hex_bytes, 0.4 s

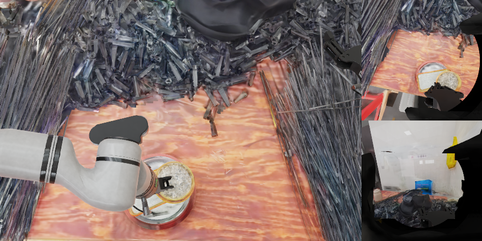R 316 658 352, -25 29 92, 97 2 26, 62. L -55 815 76, 9 100 2, 97 -9 23, 3. Camera 908, 0 96 27, 100 0 0

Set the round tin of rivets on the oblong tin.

80080080080080080000081B6657DA8117FF807FFF
